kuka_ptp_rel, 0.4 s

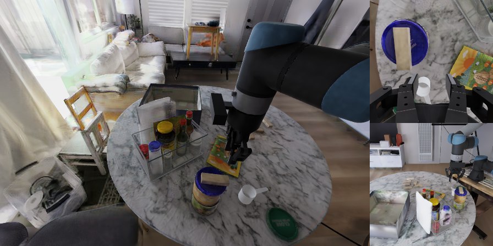R joints -183 -87 112 -115 -90 -51, 482 109 196, -1 0 -100, 74 -67 0, 40. Camera 359 396 516, 59 -51 -63, -62 -78 6

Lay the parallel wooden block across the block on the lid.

PTP_REL {A1 -11.02, A2 3.25, A3 1.13, A4 -4.40, A5 -0.06, A6 -11.03}
GRIP(40.1)
